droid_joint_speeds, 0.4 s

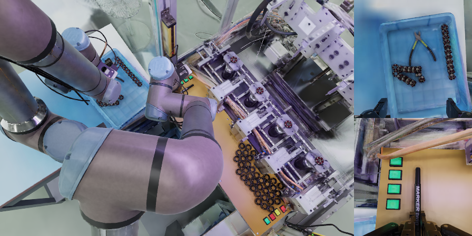R joints 137 -43 98 -153 -99 226, 393 305 235, 20 0 -98, 1 -100 0, 10. L joints 123 -74 155 -173 -87 -234, 159 531 265, -1 5 -100, 100 -3 -1, 88. Camera 175 -14 1178, 16 23 -96, 83 -56 0

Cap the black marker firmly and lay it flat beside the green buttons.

[0.00, 0.00, 0.00, -0.01, -0.01, 0.00, 0.73, 0.00, 0.00, 0.00, 0.00, 0.00, 0.00, 0.00]
